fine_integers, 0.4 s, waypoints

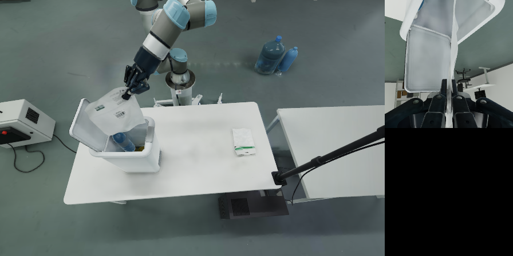R 608 128 518, 71 -34 -62, 50 86 10, 7. Camera 851 481 959, -44 -19 -88, -41 91 1
60803,12812,51839,6332,21573,-1767,704

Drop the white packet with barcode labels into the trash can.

62598,12650,50170,6143,21758,-2007,0
